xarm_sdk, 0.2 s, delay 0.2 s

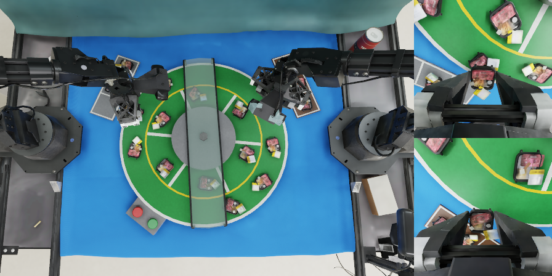R 109 -197 83, -1 -2 -100, 50 87 -2, 36. L 82 204 83, -1 0 -100, -98 -20 1, 36. Camera -174 -7 795, 23 0 -97, 0 -100 0
right.set_servo_cartesian([109.5, -197.2, 82.6, -178.7, 0.2, 150.0])
right.set_gripper_position(451)
left.set_servo_cartesian([81.6, 204.4, 83.3, 179.6, 0.3, -78.5])
left.set_gripper_position(454)

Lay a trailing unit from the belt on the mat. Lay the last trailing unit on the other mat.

right.set_servo_cartesian([166.4, -230.5, 75.7, -178.7, 0.0, 138.7])
right.set_gripper_position(0)
left.set_servo_cartesian([98.1, 247.1, 74.0, 179.6, 0.2, -78.7])
left.set_gripper_position(0)
